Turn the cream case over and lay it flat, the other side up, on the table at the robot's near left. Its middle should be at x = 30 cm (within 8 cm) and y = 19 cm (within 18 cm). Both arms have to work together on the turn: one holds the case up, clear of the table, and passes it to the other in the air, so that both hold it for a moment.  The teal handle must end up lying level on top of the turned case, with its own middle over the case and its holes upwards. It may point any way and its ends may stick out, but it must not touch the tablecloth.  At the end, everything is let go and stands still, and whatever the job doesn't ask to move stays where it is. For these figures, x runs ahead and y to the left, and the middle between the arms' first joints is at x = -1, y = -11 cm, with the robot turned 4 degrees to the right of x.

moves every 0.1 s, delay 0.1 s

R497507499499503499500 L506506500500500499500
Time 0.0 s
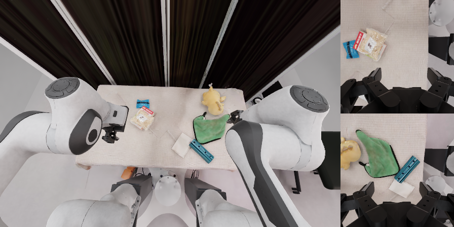C567 R566639285498600503492503400085e557558164 L441643290501600499492499400085e432558172

R495514498499506498500 L511512500500501498500
R489530496498513496500 L524525500500502496500
R485541495497518494500 L532533500499503494500
R481550493496520493500 L539539500499503493500
R480550494496522493500 L540540501499503493500
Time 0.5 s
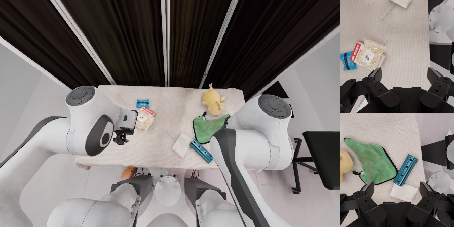C567 R561652282505600499471500404085e554557168 L451654289508600498489499401085e430556177

R482550493496522494500 L540541501500503493500
R482550494496522493500 L540541500500503493500
R485552494497518494500 L540541500499503492500
R488553494498515495500 L541541500499503492500
R496551494499510497500 L538539502499503493500
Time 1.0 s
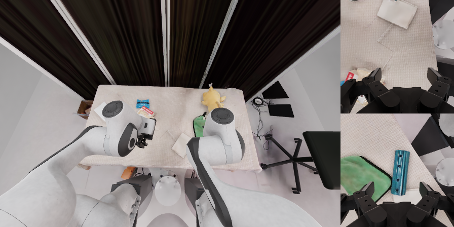C567 R552679278513598488437499423085e549551186 L472675288520598495483499401085e431551195

R501548495499506498500 L536536501500503493500
R503534498500503499500 L526524502500502495500
R503523499 L518516502500501496500
R501508500 L507506502
R500502499 L502502501
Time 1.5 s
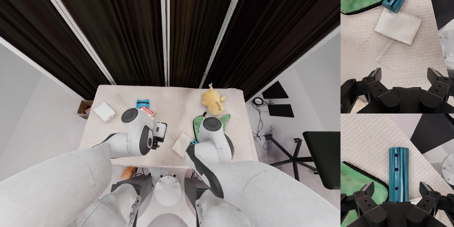C567 R552697275515598486431500428085e551550205 L486689288528596493479499402085e437549214

hold
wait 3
R500506499
R501511497
R502525495501499502490
R503533494502499503490
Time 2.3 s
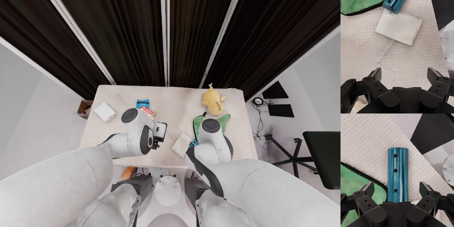C567 R552701274515598486431500428083e552550209 L486689288529595494479500402085e438549214

R503535494502499502492
R503530497
R503521500
R502516501
R501508501501500500460
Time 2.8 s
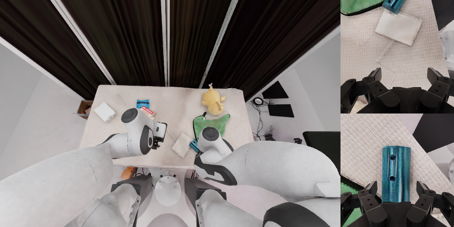C567 R553715271513598487432499427074e560553227 L486689288529595494479500402085e438549214

R500503501501500500460
R500500501500500500460
R500500500500500500460
R500500500500500500460
R499500500500500500460
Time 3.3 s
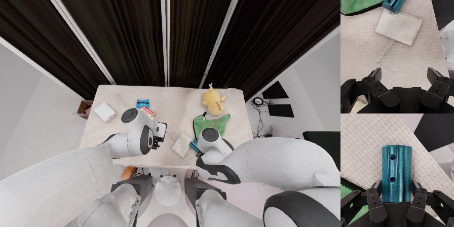C567 R554716272513598488432500427054e561554229 L486689288529595494479500402085e437549214

R499493500500500500460 L495500500
R499485500 L490500500
R493470505 L476500500
R486462510 L467499500
R469472521499498500490 L462499500
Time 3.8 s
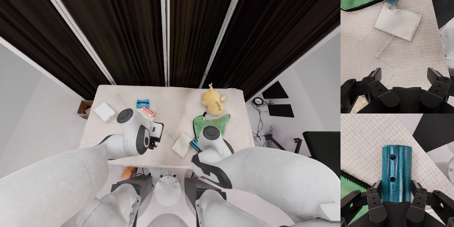C567 R552708273513599489431501427054e557552221 L480689289529595494479500402085e436549213

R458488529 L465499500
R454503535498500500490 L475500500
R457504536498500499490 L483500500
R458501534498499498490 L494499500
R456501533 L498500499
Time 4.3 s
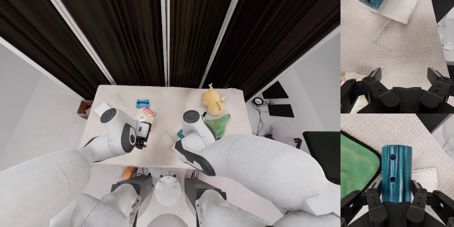C567 R531703288514598487433500426054e554554227 L466689289529595494479500402085e432549209

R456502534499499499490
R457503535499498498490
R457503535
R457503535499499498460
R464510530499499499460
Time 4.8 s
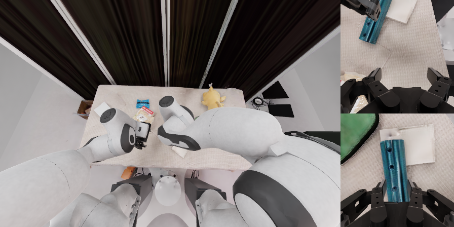C567 R507704305516598486435500424036e553562245 L466689288529595494479500402085e432549209

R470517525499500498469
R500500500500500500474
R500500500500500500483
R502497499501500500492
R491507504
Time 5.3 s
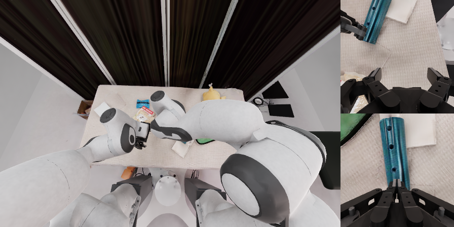C567 R499705311517598486435500424001e550568252 L466689288529595494479500402085e432549209

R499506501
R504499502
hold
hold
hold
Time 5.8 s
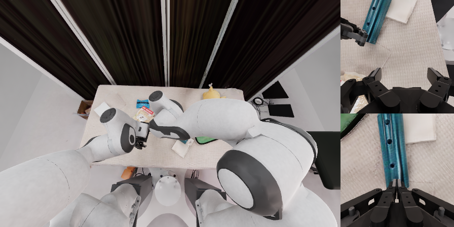C567 R498707312517597486435500424001e549569254 L466689288529595494479500402085e432549209

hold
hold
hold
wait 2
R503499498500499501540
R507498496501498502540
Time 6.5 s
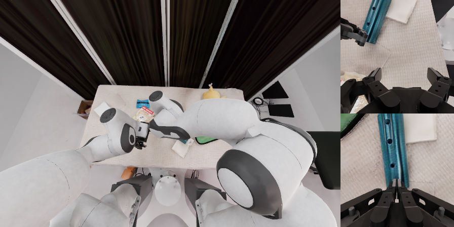C567 R498707312517598486436500423003e549569253 L466689288529595494479500402085e432549209

R512497492502498503540
R514496488502497503540
R514496487502497504540
R513496488502497504540
R514496489502496504540
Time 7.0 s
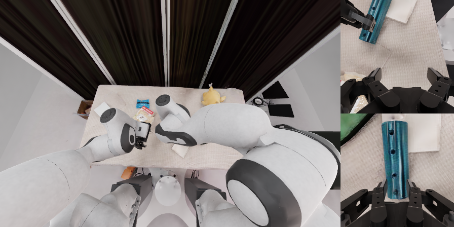C567 R504706308513599490440499420041e552564248 L466689288529595494479500402085e432549209

R514497489502496503540
R511497490502498503531
R509498492502498503523
R504498495501499502515
R502499497500500500507
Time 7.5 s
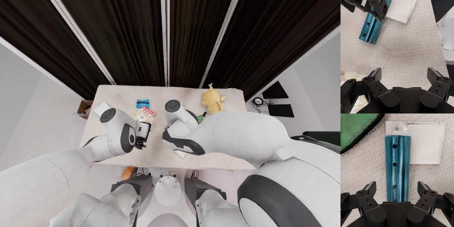C567 R510705304508600494444499417081e554560242 L466689288529595494479500402085e432549209

hold
hold
hold
hold
R502506499500500500494
R503513498500500500494
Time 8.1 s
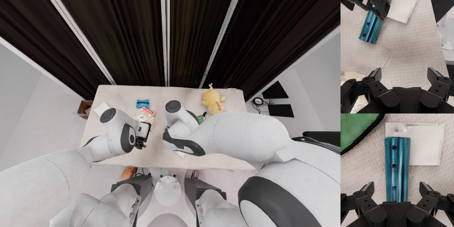C567 R510705304508599494445499417084e554560242 L466689288529595494479500402085e432549209

R504526497500500501491
R504533497501500501495
R503528498
R501519499
R500507501500500500460
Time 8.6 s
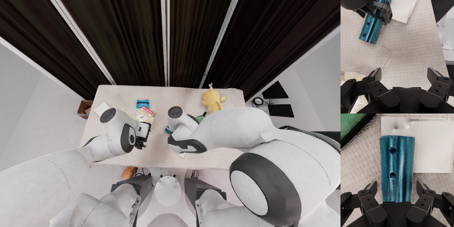C567 R512717302507600494445499417074e555565250 L466689288529595494479500402085e432549209

R500503501500500500460
R500501501500500500460
R500500500500500500460
R499501499500500500460
R499501499500500500460
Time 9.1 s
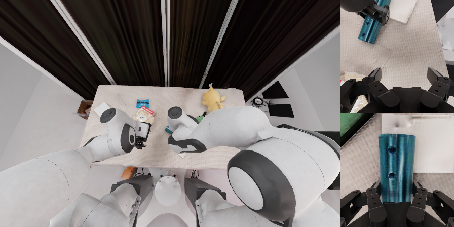C567 R512718303508600494444500417055e554566250 L466689288529595494479500402085e432549209

R499501499500500500460
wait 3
R499495499
R499489499
R492482505500500501490
R486480512501500502490
R478488518501499503490
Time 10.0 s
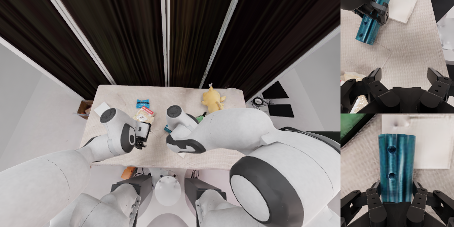C567 R509713304507600495444500417055e554565249 L466689288529595494479500402085e432549209

R475496520501499503490
R473501521501499503490
R473501521502499503490
R481506516
R487514512501500501490
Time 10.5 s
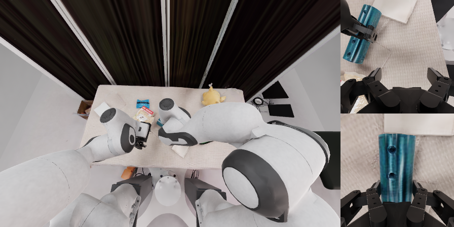C567 R496712314501600498446499416055e552569253 L466689288529595494479500402085e432549209

R494517507
R498514505
R501505502
hold
hold
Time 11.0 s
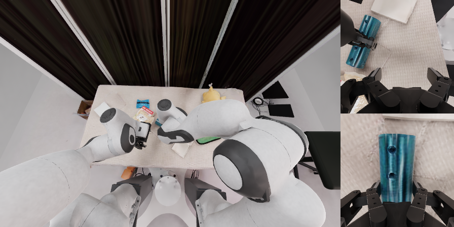C567 R494718316501600498446499416055e550573258 L466689288529595494479500402085e432549209

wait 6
R504498503
R508497507
R513497512
R514498514
R514500515
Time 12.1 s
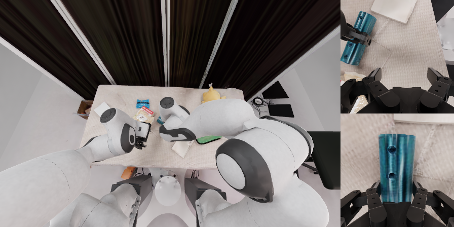C567 R498716320501600499446500416055e551573258 L466689288529595494479500402085e432549209

R513503515
R510504512
R508504510
R503502504500500500530
R500501501500500500530
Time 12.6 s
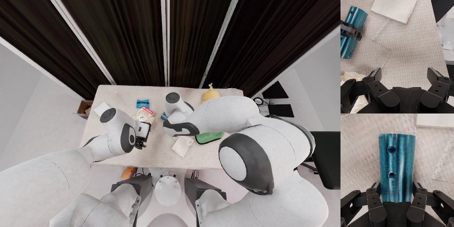C567 R504717326501600499446500416055e554574260 L466689288529595494479500402085e432549209

R498500499500500501530
R499499500500500501523
R500493500500500500515
R500486499499500500507
R503471494
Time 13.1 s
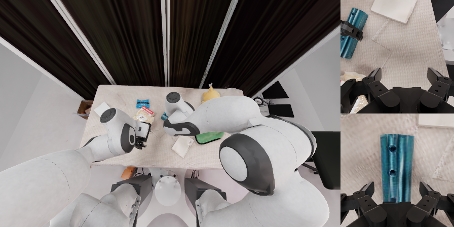C567 R504716326500600500446500416085e555573258 L466689288529595494479500402085e432549209

R506461490
R518472474500500502500
R526490460499501503500
R533505452499502505500 L506503501500502500500
R531504457500501505500 L513506502500503501500
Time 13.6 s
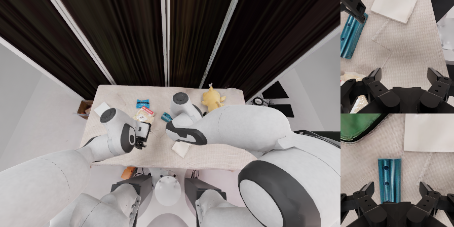C567 R512704315498600499445498417085e557562244 L466689288529595493479500402085e433549210

R529500458500501504500 L528512506500505501485
R529501456500501504500 L538516509500507502485
R530502456500501504500 L545520511500509502475
R531502457500501504500 L546521512501510502484
R525505459501501503500 L546520511501510502475
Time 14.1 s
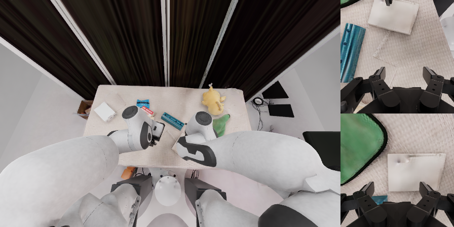C567 R529706292491600498443494418085e558554229 L483697292524596489466498406066e442551224

R522508462 L545520510501509502482
R510517470503500500500 L536520505502506504487
R502523479505501499500 L527521500504504506500
R494523489505501499500 L516519495505502507500
R495519492503500498500 L513516495505500507500
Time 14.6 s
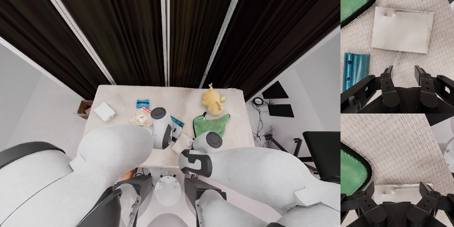C567 R536713276491600503442497419085e556553226 L502708293516598490454499411040e455557237

R498507500 L508513496504500506500
R497501501 L507511496504500505500
L503505499502499503500
hold
L498498502
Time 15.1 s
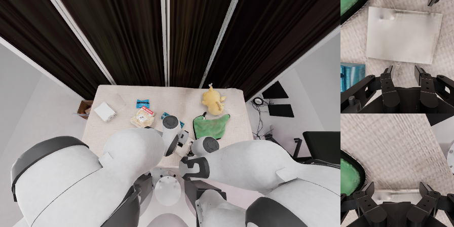C567 R536716275493600506442500419085e555556233 L506713291508600496454500411040e462560239

hold
hold
hold
R499503501 L499502499
R499506501500499500500 L499505499
R499508501 L499506500501499500500
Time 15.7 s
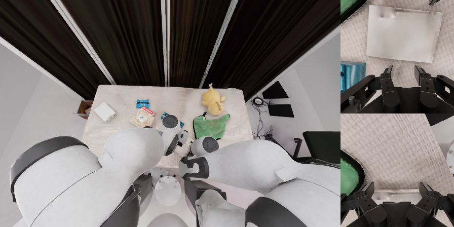C567 R535717275493600505442500418085e554556233 L506714291507600495454499411040e462560239

R501508501 L500507501
R501507501 L501507500
R501505501 L501505500
R500502501 L503503500
L504502499
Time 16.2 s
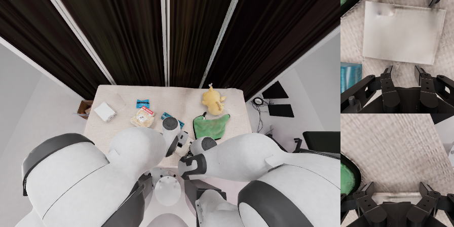C567 R535720275492600505443500418085e554558238 L506716291507600496455500411040e464562241

L505502497
L506501497
L506500498
L506500498
R500500500 L500500500
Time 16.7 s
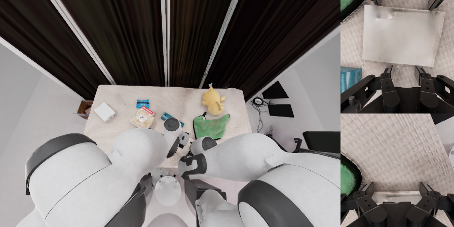C567 R535720275493600505443500418085e554558238 L508717290507600496455500411040e464562240

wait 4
L504500498
L508500496
L508496496
L507492497
R498500503 L506488498497500501500
R498500502 L507487498494500503500
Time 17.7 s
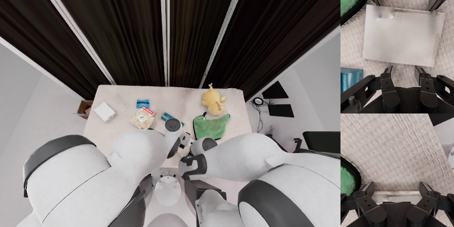C567 R536720275493600505443500418085e554558238 L508715289507600496455500411040e464561240

R498500502 L508490498491502505500
R498500502 L508492498490503506500
R498500502 L509493498489504507500
R498500502 L509495498488505506500
R498500502 L509496498485504504500
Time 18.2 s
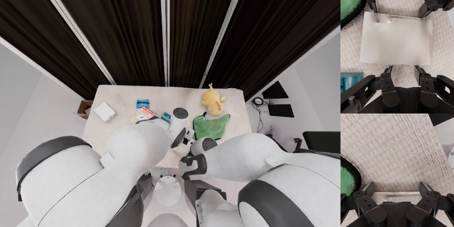C567 R536720275493600505443500418085e554558238 L510710289497598480451481415040e464561240

R498500502 L508497497484502501500
R498500502 L508496497482501497500
R498500502 L508495496481500494500
R498500502 L509494496480500490500
R498500502 L509494496480501487500
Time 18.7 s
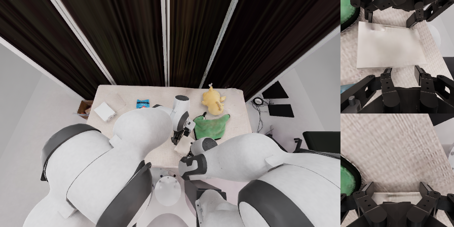C567 R536720275493600505443500418085e554558238 L511708288499587451447458427040e465567249

R498500502 L509493496482499485500
L508493496484498485500
L507493496488496489500
L505494497489494494500
R501500498 L505495498492491502500
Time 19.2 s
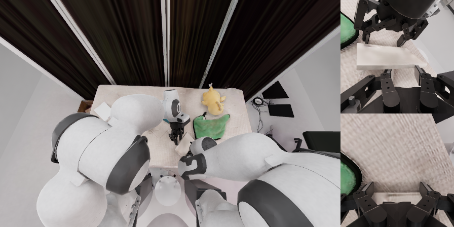C567 R535720276492600506443500418085e554558238 L514704286519568429439451437040e462573259

R502500498 L503497499494489509500
R502500498 L503497498495487514500
R502500498 L504496497493485516500
R501500498 L504496498492483517500
R501500498 L504496499491482519500
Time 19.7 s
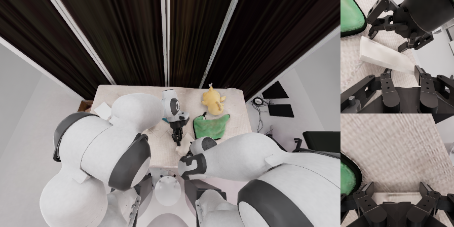C567 R535720275492600506443500418085e554558238 L516702284523563426468433433040e462573259

L507497499493477517500
L509499498496472515500
L509502497499465510494
L510503497501462507494
L508505501499464505485
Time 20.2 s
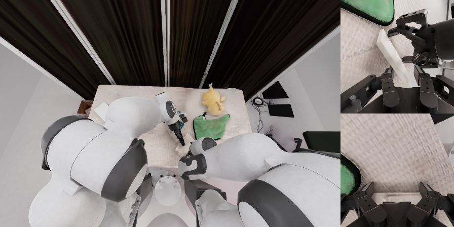C567 R535720275492600505443500418085e554558238 L520702284544564437522424438036e460569255

L506506502497468504489
L505504504494476504489
L502503502492483504500
L500501503494492502478
L498503504499498500480
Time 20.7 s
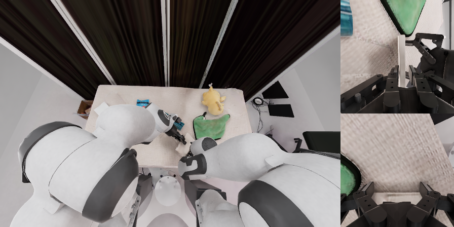C567 R535720275493600505443500418085e554558238 L522704285563564456553424463018e458565251

L498503502500500500484
L501500500499500500491
L502499501500500500491
L502499501500500500491
L502499501
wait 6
L498493502
L495487504
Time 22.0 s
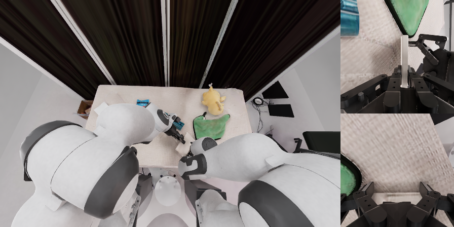C567 R535720275493600505443500418085e554558237 L521705286563565457553424464009e457565250

R501494502499500501500 L481476505507504498491
R504487504498500501500 L466472506514507497491
R506470509497498504500 L453473503523510495491
R502459512497496506500 L450477500529513494491
R488449514499491512491e442485414 L449480498532513493491
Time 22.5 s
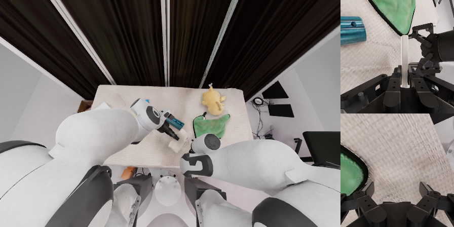C567 R536714277490599504443498418085e555555229 L508692290563571467542433439009e448556238

R478437516501486517491e423490398 L449479499532513493491
R457431515504480523485e423497397 L449478501531513493491
R440429517508476529491e440504411 L451479500531514493491
R436431519511476531486e465507435 L456482499528512494491
R447439518511479527492e489504462 L460484499525510494491
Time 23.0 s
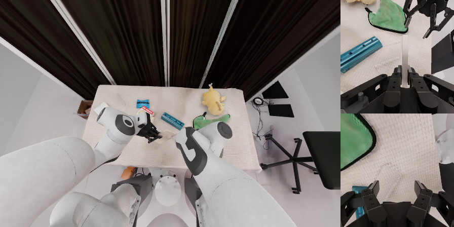C567 R524691284467594502465490407066e539552202 L483680291567574494516478404009e434549214

R466455512507484520486 L473489499517508496491
R472465510505485517491 L482493499510505498491
R466463512506486517486 L493498499504503500491
R464466511506487515492 L496500498
R466488506504491511493 L498502498
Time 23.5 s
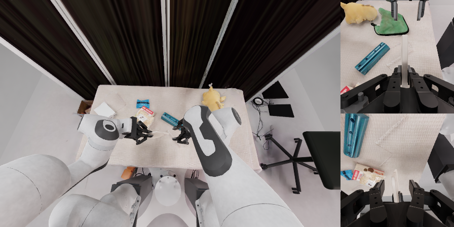C567 R503667291436576499498496400045e539552194 L473676292571571504505500400009e428549204

R470505505503495507500 L498501499
R476518502502498503500 L498501499
R479519500 L498501499
R484515501 L498501499
R487514501 L498501499
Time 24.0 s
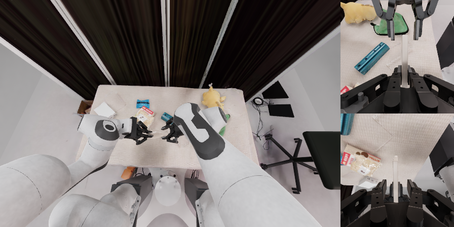C567 R489671291429571496505499400040e544551203 L473676291571571503505500400009e428549204

R494507502501500500460 L498501499
R499502501500500500460
R502499501500500500463
R502500501500500500472
R502500501500500500481
